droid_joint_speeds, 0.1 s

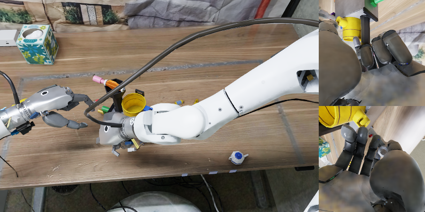R joints 45 -30 -131 -131 -27 -26 19, 381 95 128, -13 10 -99, 45 89 4, 24, tips -73 146 234, -74 182 232, -92 134 186, -105 129 163, -107 127 139. L joints 55 55 9 -90 11 -52 -16, 441 177 193, 6 -51 -86, 86 -41 30, 39, tips -74 136 220, -73 187 221, -36 153 135, -15 153 131, 1 157 123. Camera 23 -17 876, 55 -3 -84, -5 -100 0

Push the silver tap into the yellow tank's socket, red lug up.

[0.00, 0.01, 0.00, 0.00, 0.00, -0.01, 0.00, 1.00, 0.000, 0.000, 0.000, 0.000, 0.000, 0.000, 0.000, 0.000, 0.000, 0.000, 0.000, 0.000, 0.000, 0.000, 0.000, 0.00, 0.00, 0.00, 0.00, 0.00, 0.00, 0.00, 0.57, 0.000, 0.000, 0.000, 0.000, 0.000, 0.000, 0.000, 0.000, 0.000, 0.000, 0.000, 0.000, 0.000, 0.000, 0.000]
